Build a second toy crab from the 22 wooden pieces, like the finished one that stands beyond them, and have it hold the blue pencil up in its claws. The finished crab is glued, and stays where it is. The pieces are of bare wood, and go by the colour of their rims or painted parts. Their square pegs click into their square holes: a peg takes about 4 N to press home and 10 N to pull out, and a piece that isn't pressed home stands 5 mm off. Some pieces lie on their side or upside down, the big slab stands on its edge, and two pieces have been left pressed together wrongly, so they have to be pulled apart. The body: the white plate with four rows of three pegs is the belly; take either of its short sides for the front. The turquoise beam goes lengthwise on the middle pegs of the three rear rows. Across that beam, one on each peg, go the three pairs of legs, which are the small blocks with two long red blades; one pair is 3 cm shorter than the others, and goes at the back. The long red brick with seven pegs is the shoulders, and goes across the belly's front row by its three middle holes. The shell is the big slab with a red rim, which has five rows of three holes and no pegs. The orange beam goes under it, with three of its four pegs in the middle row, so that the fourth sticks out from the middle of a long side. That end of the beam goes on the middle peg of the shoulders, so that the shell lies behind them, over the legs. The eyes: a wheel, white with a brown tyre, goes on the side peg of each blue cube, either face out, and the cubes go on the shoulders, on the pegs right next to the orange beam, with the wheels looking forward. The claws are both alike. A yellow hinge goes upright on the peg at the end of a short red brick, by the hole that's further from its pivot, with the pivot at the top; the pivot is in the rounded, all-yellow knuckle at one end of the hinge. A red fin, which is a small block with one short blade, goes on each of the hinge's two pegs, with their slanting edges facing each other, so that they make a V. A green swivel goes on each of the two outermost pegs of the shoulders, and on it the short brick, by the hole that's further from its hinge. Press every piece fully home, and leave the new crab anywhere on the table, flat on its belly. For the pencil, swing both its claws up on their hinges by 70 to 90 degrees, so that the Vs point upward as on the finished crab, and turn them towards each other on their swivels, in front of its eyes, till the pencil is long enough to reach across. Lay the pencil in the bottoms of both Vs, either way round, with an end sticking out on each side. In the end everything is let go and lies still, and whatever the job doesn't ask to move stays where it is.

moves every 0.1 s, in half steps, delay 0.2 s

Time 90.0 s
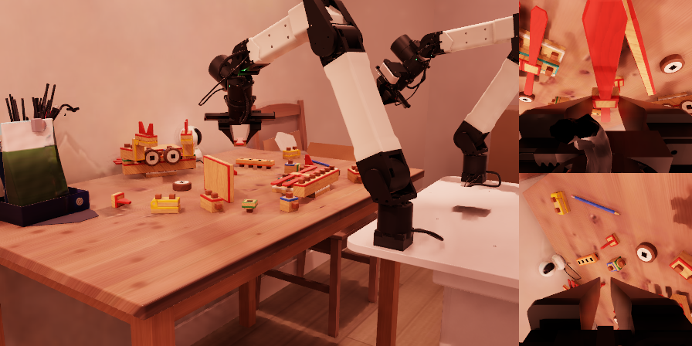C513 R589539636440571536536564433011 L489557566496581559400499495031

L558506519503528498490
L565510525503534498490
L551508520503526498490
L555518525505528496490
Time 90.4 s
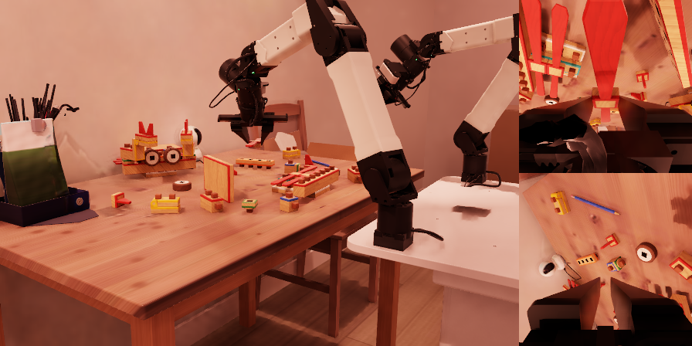C513 R589539636440571536536564433011 L500559570508580559401499515031

L558526529505532496490
L549524524505528496490
L544526527505526496490
L537528530506524495490
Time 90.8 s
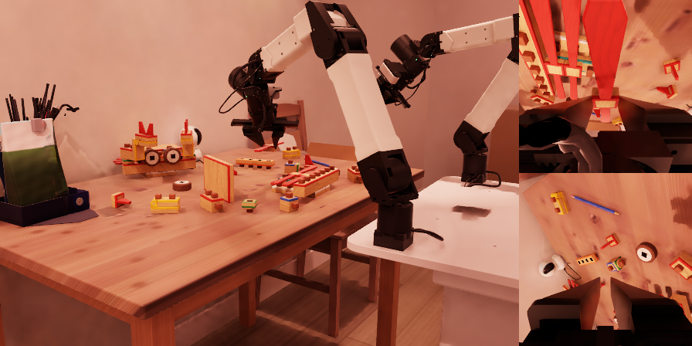C513 R589539636440571536536564433011 L508563575518579559405500530031

L533532528505522496490
L529522523505518496490
L520518518506512498490
L511518512503508498490
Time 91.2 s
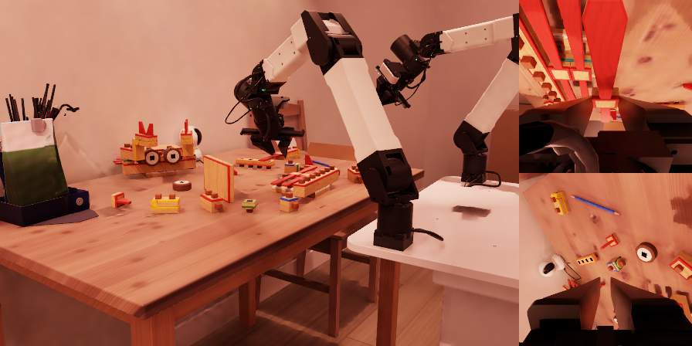C513 R589539636440571536536564433011 L514569580527577557409501542031

L509518509500506497490
L509516506
L509512506
L507512507503504498490
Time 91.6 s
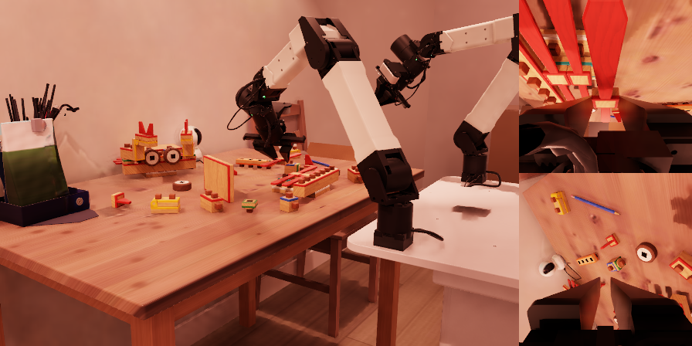C513 R589539636440571536536564433011 L515572582529577557411500546031

L509514506502504496490
L509514506
L510508503
L508502501
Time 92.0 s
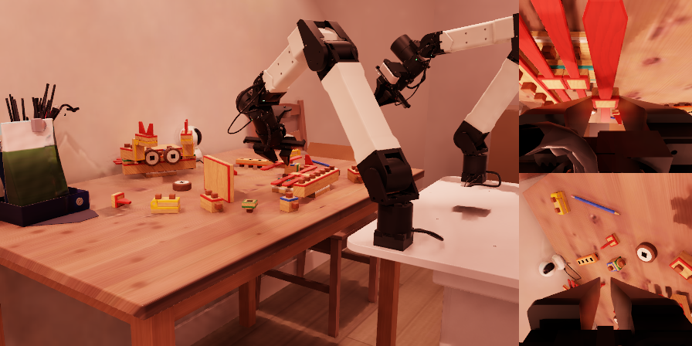C513 R589539636440571536536564433011 L516575583530577557411500546031

L507498500
L507498500
L507498500
L506500498
